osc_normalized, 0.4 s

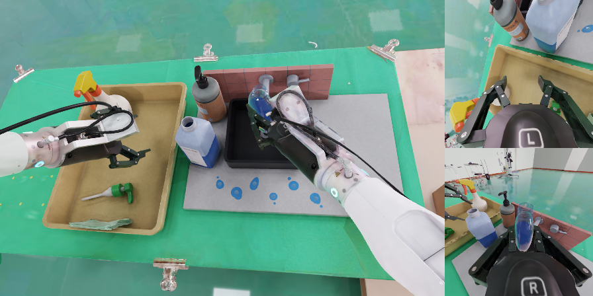R 511 66 159, 76 57 -32, 60 -80 1, 36. L 465 345 108, 56 -20 -81, -81 -37 -46, 80. Camera 142 -2 700, 43 22 -88, 11 -98 -19

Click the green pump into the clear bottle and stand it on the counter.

[0.000, 0.000, 0.000, 0.000, 0.000, 0.000, 1.00, -0.071, 0.131, -0.054, 0.340, 0.298, -0.081, -0.44]
